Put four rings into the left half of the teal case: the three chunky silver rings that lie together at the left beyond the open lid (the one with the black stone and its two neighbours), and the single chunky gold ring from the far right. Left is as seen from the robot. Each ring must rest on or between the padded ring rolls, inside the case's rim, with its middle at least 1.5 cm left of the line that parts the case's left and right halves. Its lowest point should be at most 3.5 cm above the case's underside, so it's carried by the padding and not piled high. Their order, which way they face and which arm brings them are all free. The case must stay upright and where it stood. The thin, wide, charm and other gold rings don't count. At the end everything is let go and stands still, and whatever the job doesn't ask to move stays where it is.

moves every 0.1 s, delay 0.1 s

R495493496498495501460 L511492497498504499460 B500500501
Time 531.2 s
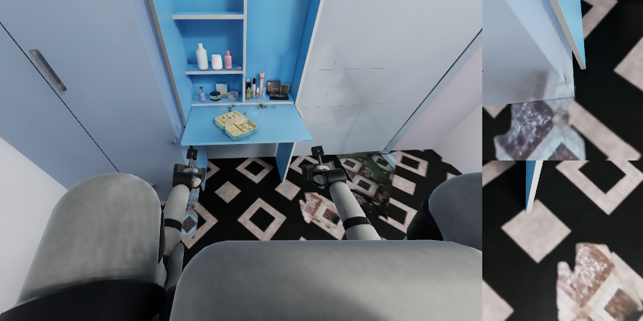C546 R588653384515565574597477500089e576602267 L441656384484566574597524500089e454603267

R489486492496491502460 L523483495496507497460
R482475488495489503460 L536472494496510496460
R478472484495488503480 L541468491496510496480
R475470482495488503500 L546467489496510496500
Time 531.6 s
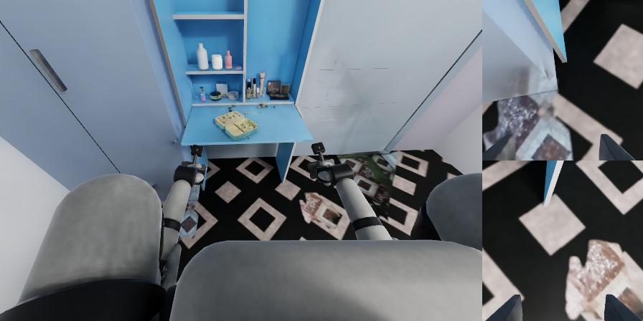C546 R584646381506569572597480512037e581601264 L451648381492570571597522490036e452603265

R476471479494489502500 L545468488496510496500
R474469480494488503500 L545467488496510496500
R474468481495488503500 L544466489495509496500
R476468481495488502500 L545462492496510496500
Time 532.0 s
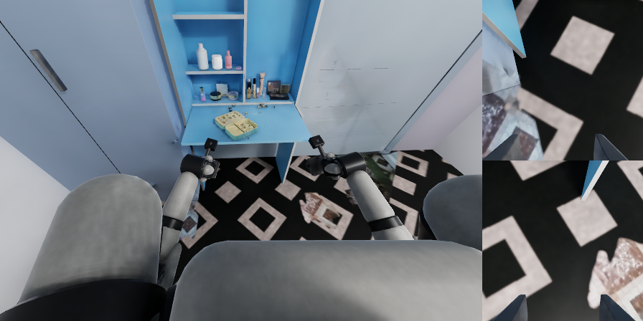C546 R575633373492575566595485528034e589598261 L469637375504576565596516476033e450602265

R476466482495488502500 L546460493497510495500
R481471486496490502500 L541465493498509495500
R485479490497492502500 L534472495498507496500
R489485492497493502500 L527478497498506497500
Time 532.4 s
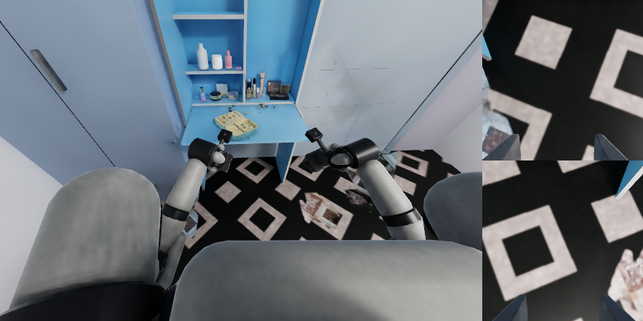C546 R566622367480578559590490543034e595594262 L484625370514580559593511464033e451600270

R492489494498495501500 L521482499499504497500
R494489496498495501500 L518483499499504497500
R493492495497495502500e513485505 L517485498499505497500
R494491496498495501500e514484505 L516485500500505497500
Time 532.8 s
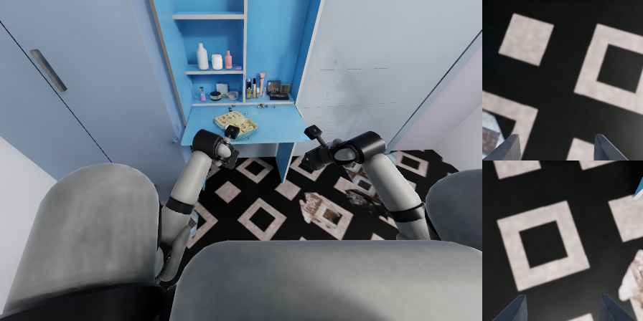C546 R563618364474580554586495550034e599590263 L490621368518582555591508459033e453599273

R499493499499497499500 L514487500500504497500
R498496498499497500500 L513490499499504497500
R496498497498497501500 L512490500499504497500e497494508
R496498497498495502500 L511490500499505497500e493491509
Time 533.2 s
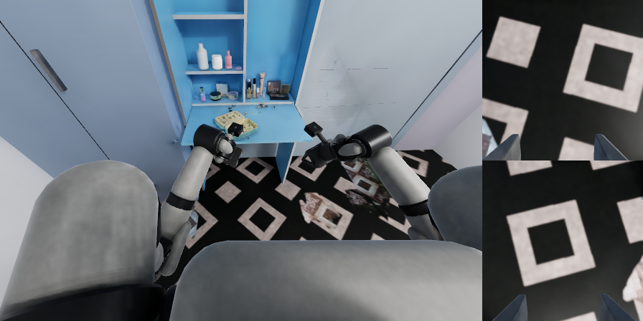C546 R563615364472581551584495554034e603585265 L494618367523582552589504454033e452597276

R495497497497493502500 L506491501499505498500
R496498496496493502500e517475506 L504493501498505499500
R497498498497496501500e512481505 L504495501498504499500
R504498502 L503496501
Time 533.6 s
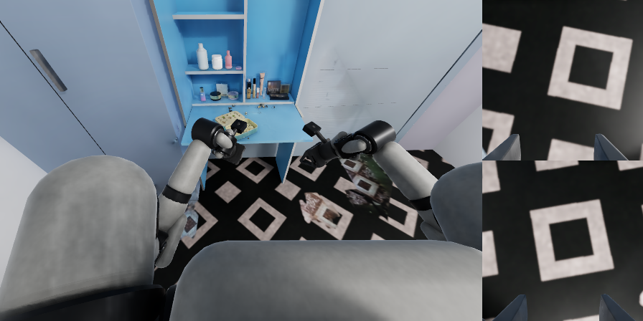C546 R560614362464582545579501561034e607580266 L497615367529582549586501449033e450594278

R502500502 L503499500
R501502500 L503499500
R501502500 L503498500
L502498501
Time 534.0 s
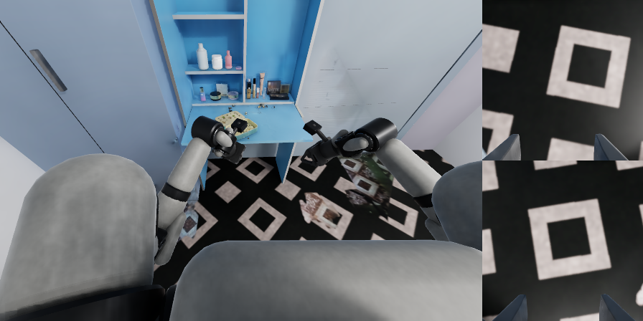C546 R561613362464582545579500562034e608578267 L497614367529583548585500448033e450594279

hold
hold
B505500500
B510501500
B515502500
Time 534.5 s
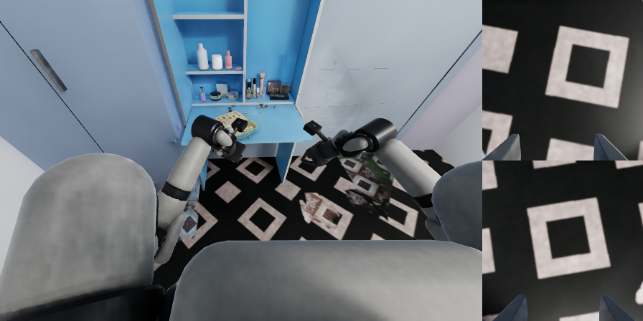C546 R561614363465582545579500561034e608578267 L498614368530583548585500447033e450593280

B518502500
B518503500
B518503500
B518503500
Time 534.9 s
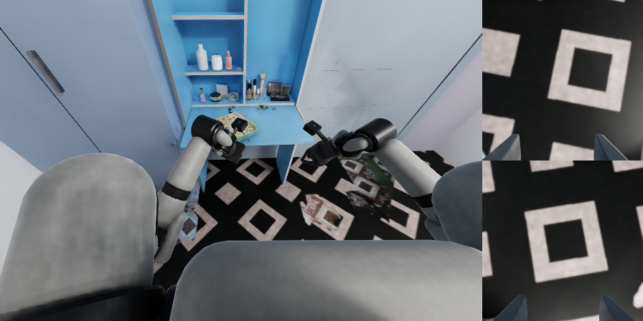C546 R559615363465582545579500561034e606580267 L496616368530583548585500447033e448595281

B519503500
B519503500
B519504500
B519504500
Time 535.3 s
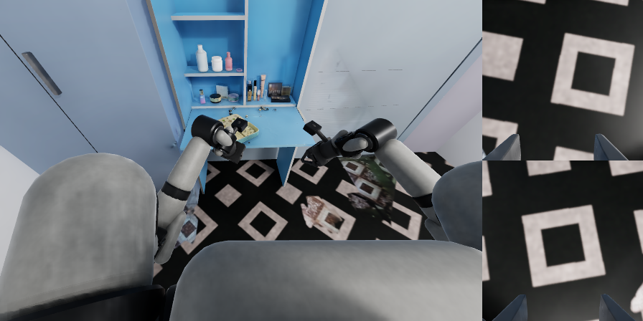C546 R560615364464582544578500563034e608579269 L496616368529583548586500449033e450595279

B519504500
B519503500
B519503500
B519503500
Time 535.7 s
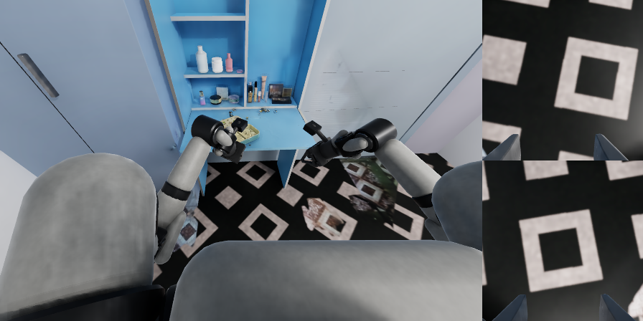C546 R563615369464582544578500563034e611579274 L500615372529583549586500449033e453594284

B518504500
B518504500
B518504500
B519503500
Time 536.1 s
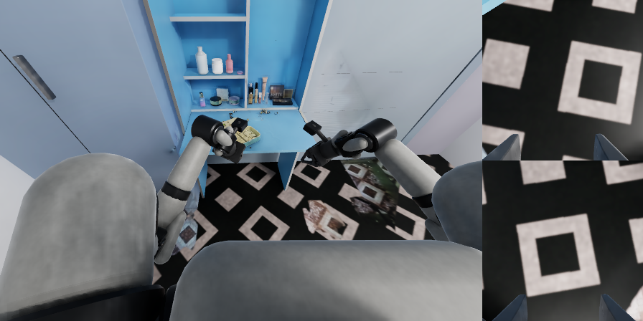C546 R557616362465582545579500561034e604580266 L494616366530583548585500447033e446595279

B519503500
B519503500
B519503500
B519503500
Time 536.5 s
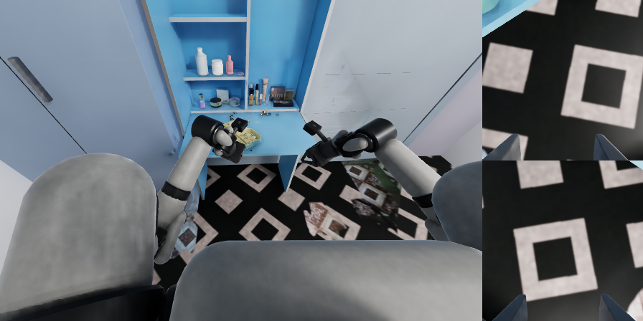C546 R562614365465582545579500561034e609579269 L499615370530583548585500447033e451594282

B519504500
B519504500
B518504500
B518503500
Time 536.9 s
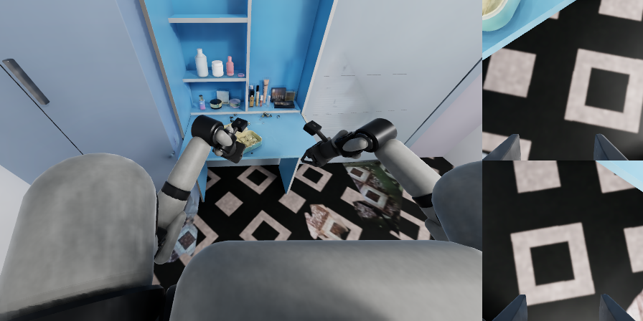C546 R562619360465582545579500562034e610583265 L499619365529583548585500448033e452598276

B518503500
B519503500
B519503500
B519504500
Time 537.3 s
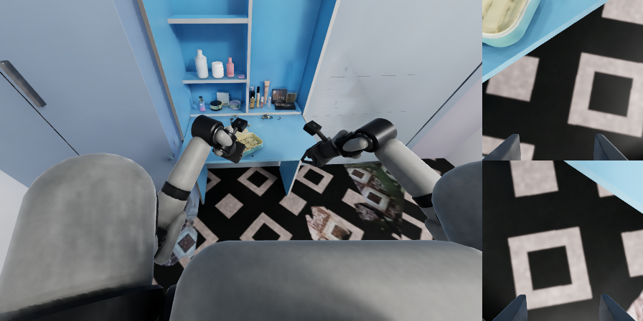C546 R563616365464582544578500562034e611580270 L500616369529583548586500448033e453595281

B519504500
B519504500
B519503500
B519503500
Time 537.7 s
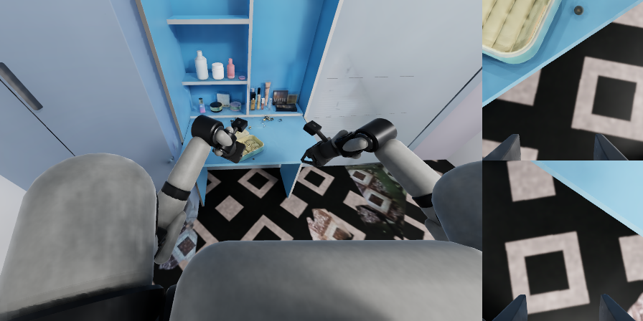C546 R563614367465582545579500561034e609578270 L500614372530583548585500447033e451593284

B518503500
B518503500
B518504500
B519504500
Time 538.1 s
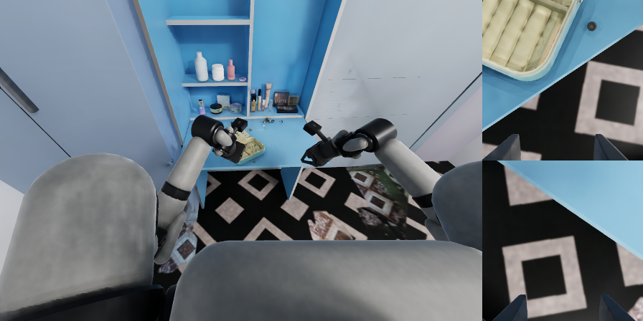C546 R559613362464582544578500563034e607577267 L496613366529583548586500449033e449592278

B519504500
B519503500
B519503500
B519503500
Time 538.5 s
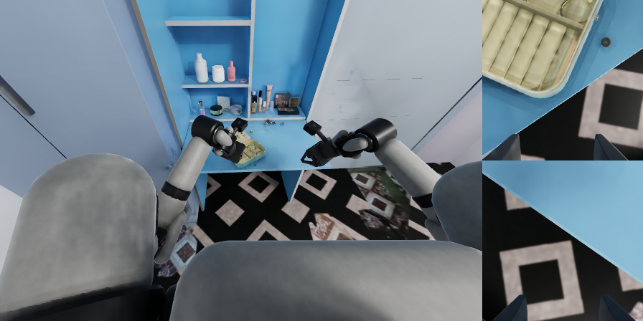C545 R559613364465582545579500561034e606578268 L496614369530583548585500447033e448593281

B519503500
B519504500
B519504500
B518504500
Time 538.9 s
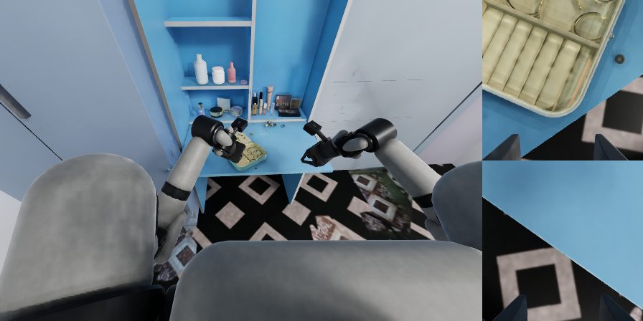C546 R560616365465582545579500562034e608580269 L497616369529583548585500448033e450595281

B518503500
B518503500
B519503500
B519503500
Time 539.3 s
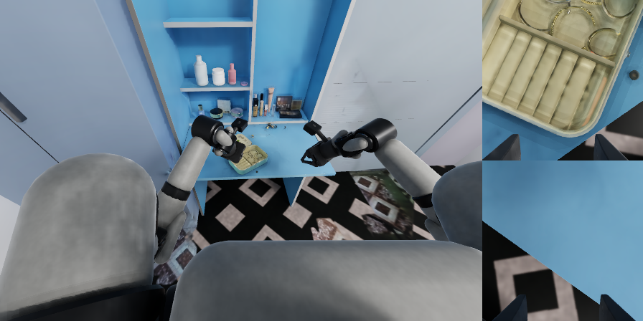C546 R561615365465582545579500562034e608579270 L498616370529583548585500448033e450595282

B519504500
B519504500
B519504500
B519503500
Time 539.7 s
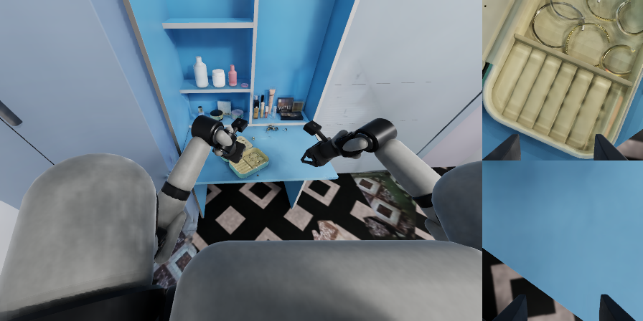C545 R560611367465582545578500562034e608576272 L497612372529583548585500448033e450591284

B519503500
B518503501
B518504500
B518504500
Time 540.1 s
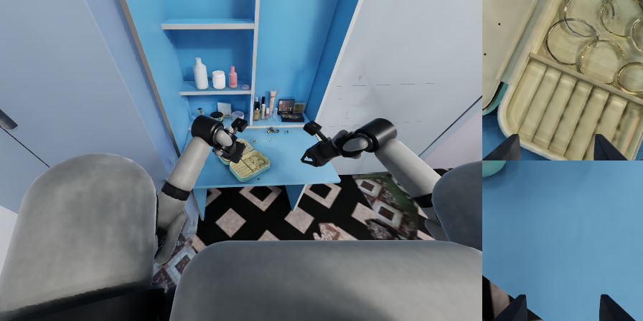C546 R559617361465582545579500561034e605581265 L496617365530583548585500447033e447596278

B519504500
B519503500
B519503500
B519503500
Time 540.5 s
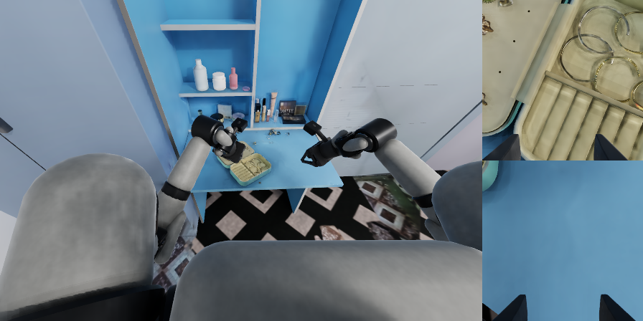C546 R560613366464582544578500563034e609577271 L497613369528583549586500449033e451592280

B519503500
B519504500
B519504500
B518504500
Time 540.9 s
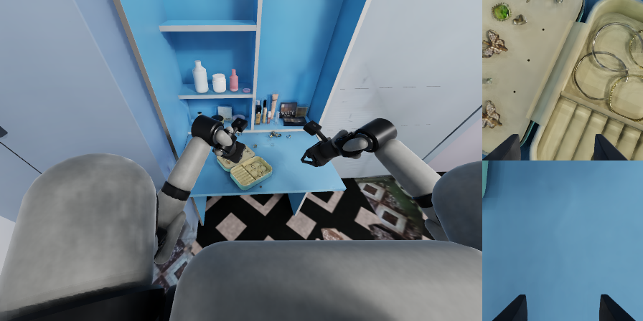C546 R558614361464582544578500562034e607578266 L495614365529583548586500449033e448593277

B518503500
B518503500
B519503500
B519503500
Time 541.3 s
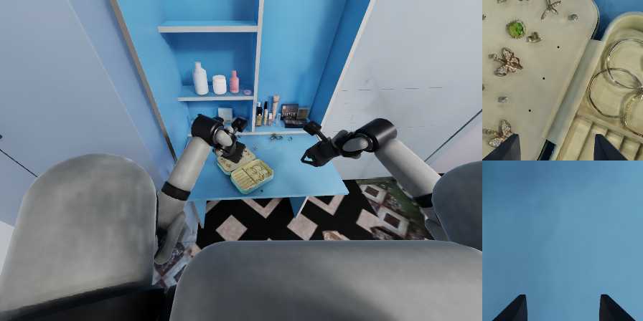C546 R561615366465582545578500562034e609579271 L498615370529583548585500448033e451594282

B519504500
B519504500
B519504500
B519503500
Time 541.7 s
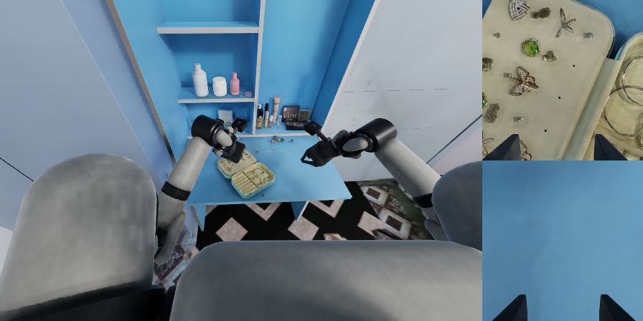C546 R559615367464582544577500563034e608580272 L496616370528583549586500449033e450595281

B519503500
B519503500
B518503500
B518504500
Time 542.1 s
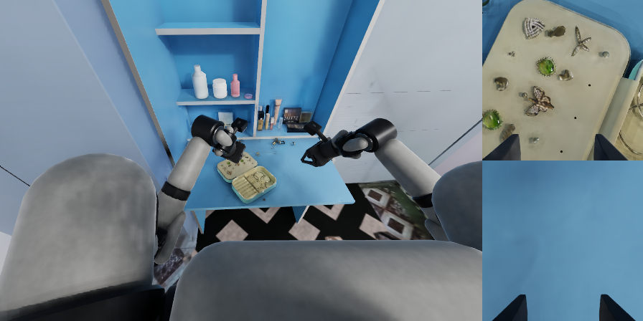C545 R562612366465582545579500561034e609576270 L499612370530583548585500447033e451591283

B518504500
B519504500
B519503500
B519503500
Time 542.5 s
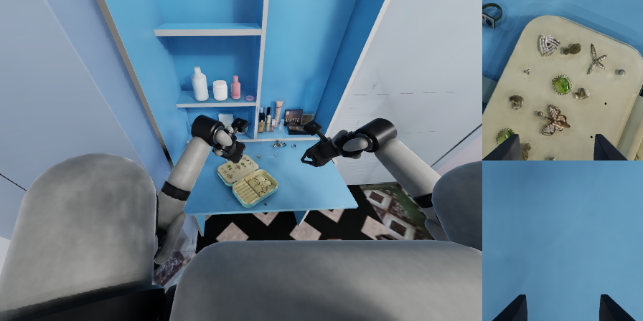C546 R559614365465582544578500562034e607578269 L496614369529583548586500448033e449593281

B519503500
B519503500
B519504500
B519504500
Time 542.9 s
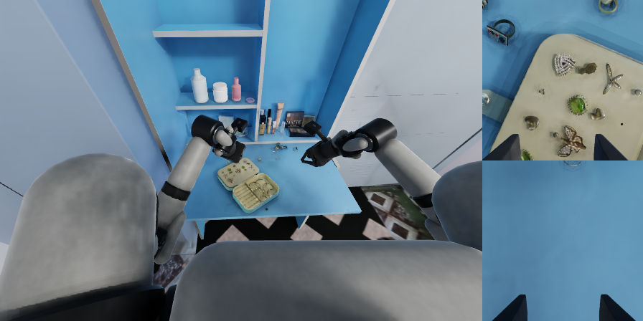C546 R564614363465582545579500562034e611578267 L501614367529583548585500448033e453593279

B518504500
B518503500
B518503500
B519503500
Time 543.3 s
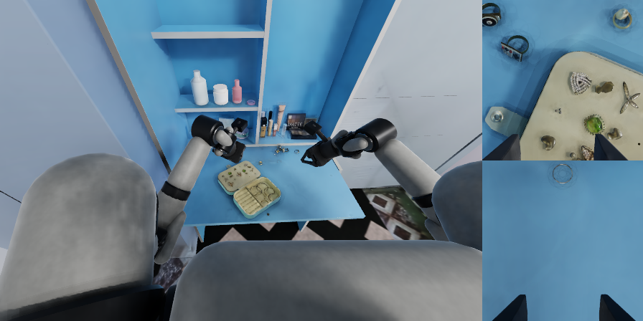C545 R562611366464582544578500562034e609575271 L498611370529583548586500448034e451590281

B519503500
B519504500
B519504500
B519504500
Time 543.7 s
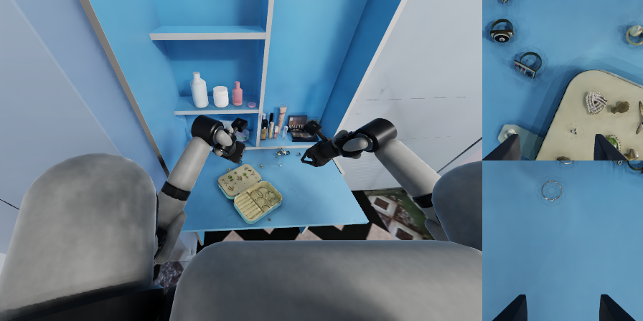C546 R562610363465582545579500561034e609575267 L499611368530583548585500447033e451590280

B519503500
B519503500
B514502500
B509502500
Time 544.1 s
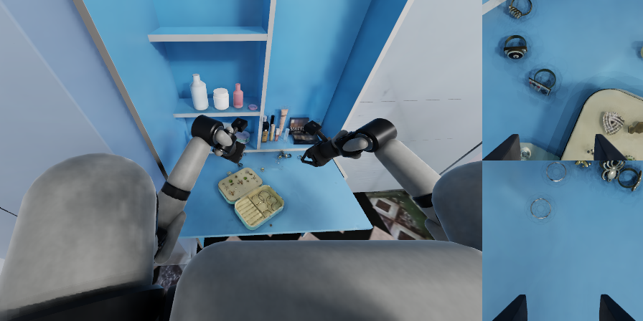C546 R560614363465582545579500562034e608578267 L497614367529583548585500448033e449593279

hold
hold
hold
hold
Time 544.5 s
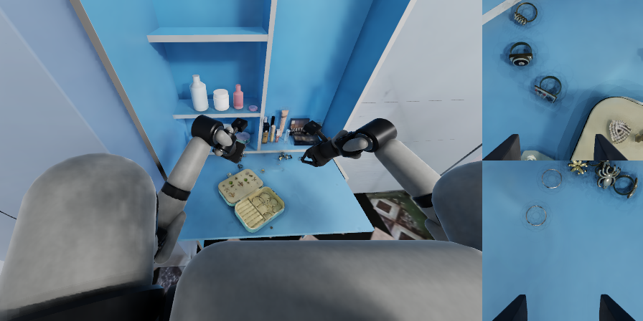C546 R562618363465582545579500561034e609581268 L499619368530583548585500447034e450597280

R508506511500492500507 L498507501500507500500
R515512521500484500507 L496513503500514500500
R521508518500489498500 L490512503500510502500
R519504520502491498500 L490510504500508502500
R514509523501488501500 L497512505501510500500
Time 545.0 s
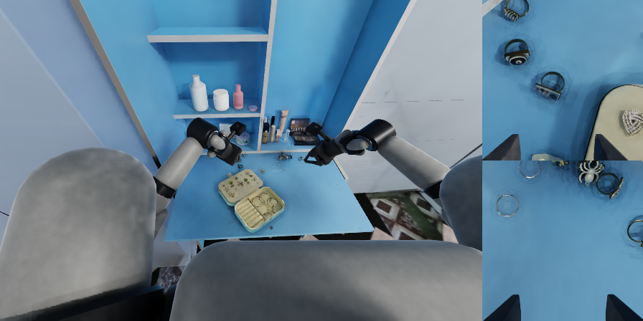C546 R567623370459583539569500572041e612573271 L498623369536583543577499436034e441590281

R522515526499488500500 L493515505500511501500
R512507517500492500500 L491511504500507502500e485480503
R503504517501490501500 L494509505501506501500e490484504
R501508518501487501500 L497510506501507500500
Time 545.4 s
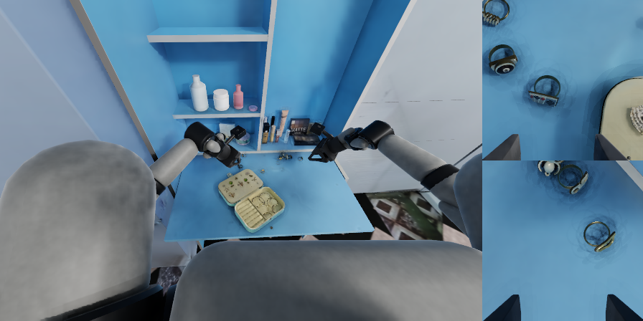C546 R574628378454583533558499581041e611570276 L498628370543582538568499426034e435583282

R508513516499489500500 L496513504500506501500
R502507511500491501500 L495508504500504501500
R496506509500495501500 L499506503
R495506507 L500507504
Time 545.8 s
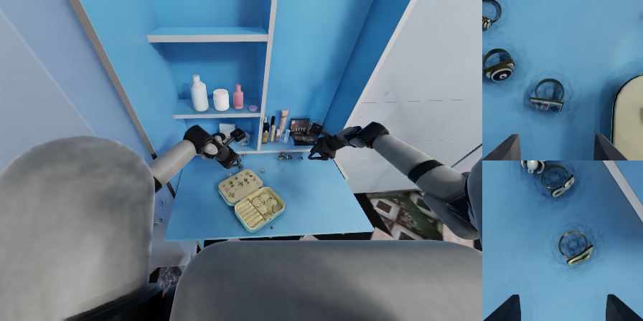C546 R577633383450583527547499588041e606571282 L497632372546582535562498422034e434580283

R495507504 L501508502
R495506503 L502506502
R496505503 L505504502
R497503502 L504503501
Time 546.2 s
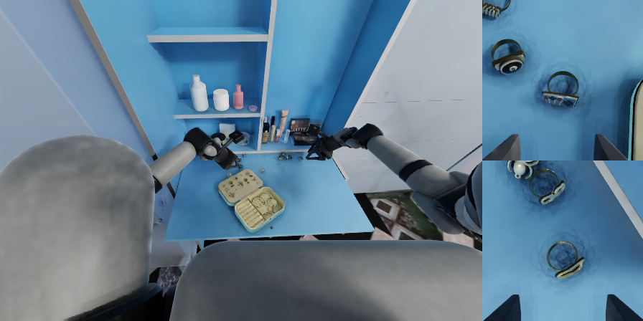C546 R576636385450583527547500588041e603572285 L496635373545583535563499422034e434580284

R496503501 L504502502
R495504501 L504504502
R496503501 L505503501
R497501500 L504501501
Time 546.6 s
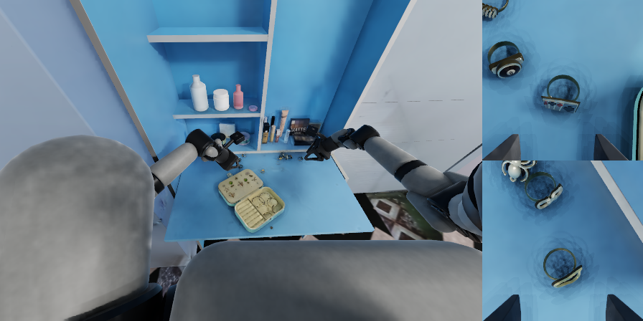C546 R575638386450582527547500588041e602573286 L497636373545583534563499422034e435581284

L503500500
L502500500
L502499500
L502499500
L502499500
